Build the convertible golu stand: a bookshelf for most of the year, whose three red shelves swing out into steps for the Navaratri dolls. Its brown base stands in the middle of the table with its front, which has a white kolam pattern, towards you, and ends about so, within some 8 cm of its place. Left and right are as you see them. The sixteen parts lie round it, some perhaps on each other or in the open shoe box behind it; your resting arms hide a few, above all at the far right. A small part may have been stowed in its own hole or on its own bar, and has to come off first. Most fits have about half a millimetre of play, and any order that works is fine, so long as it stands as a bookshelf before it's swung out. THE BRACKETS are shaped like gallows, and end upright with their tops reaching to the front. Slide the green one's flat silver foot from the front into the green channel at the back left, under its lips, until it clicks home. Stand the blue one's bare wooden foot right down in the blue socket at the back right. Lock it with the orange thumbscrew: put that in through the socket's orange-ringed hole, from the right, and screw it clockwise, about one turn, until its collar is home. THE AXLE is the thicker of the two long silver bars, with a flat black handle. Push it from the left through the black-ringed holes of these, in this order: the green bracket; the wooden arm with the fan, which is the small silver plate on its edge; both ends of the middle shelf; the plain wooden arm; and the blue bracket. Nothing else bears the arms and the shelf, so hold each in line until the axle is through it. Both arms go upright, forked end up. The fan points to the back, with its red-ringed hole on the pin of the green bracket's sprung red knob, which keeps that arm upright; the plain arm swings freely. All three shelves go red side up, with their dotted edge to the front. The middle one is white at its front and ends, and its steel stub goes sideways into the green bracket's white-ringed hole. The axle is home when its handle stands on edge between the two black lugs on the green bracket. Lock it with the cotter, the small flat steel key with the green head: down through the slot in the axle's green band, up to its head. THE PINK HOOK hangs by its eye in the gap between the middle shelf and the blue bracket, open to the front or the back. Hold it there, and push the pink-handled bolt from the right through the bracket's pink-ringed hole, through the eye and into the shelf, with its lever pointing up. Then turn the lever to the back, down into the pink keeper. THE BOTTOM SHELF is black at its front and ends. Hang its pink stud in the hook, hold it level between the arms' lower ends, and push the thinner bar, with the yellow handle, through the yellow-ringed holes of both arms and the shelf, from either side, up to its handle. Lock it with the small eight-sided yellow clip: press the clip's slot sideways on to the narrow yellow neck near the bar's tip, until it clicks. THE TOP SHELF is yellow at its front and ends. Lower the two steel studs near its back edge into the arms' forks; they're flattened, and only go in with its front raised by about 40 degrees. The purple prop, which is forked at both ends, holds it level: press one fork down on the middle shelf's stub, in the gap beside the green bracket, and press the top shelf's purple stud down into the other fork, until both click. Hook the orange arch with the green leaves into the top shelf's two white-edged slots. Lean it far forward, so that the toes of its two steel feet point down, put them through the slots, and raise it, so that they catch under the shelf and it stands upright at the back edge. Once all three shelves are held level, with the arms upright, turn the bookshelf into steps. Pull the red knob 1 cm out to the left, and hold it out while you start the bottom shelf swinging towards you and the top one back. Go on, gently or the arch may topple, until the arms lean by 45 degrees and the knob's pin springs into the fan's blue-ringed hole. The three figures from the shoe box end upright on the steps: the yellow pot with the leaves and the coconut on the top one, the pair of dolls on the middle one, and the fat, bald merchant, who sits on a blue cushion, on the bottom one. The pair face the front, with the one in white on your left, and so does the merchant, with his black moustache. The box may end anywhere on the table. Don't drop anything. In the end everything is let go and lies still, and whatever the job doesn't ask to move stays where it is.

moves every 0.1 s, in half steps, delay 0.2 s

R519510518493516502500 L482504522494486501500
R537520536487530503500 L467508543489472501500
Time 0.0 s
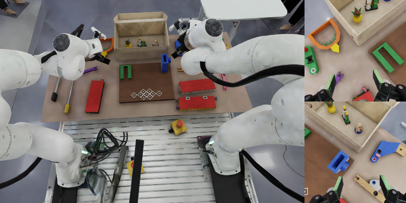C564 R534693422478586546572483567083e595590301 L428705416516587546589508454083e389593294

R546526551484536500500 L458508559486466504500
R540524549485534503500 L463508557486466504500
R541524545485534503500 L462508552486466504500
R542524546485534503500 L458508553486466504500
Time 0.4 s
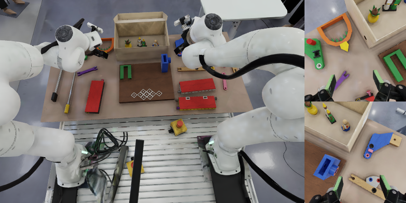C564 R542697429485590542585490552083e591590306 L421707424507591541596506472083e391593300

R541524547485536503500 L462508555489466504500
R540522546485536503500 L464508553492464504500
R542522546486534501500 L463506550495464506500
R542524546485534503500 L463506550496464507500
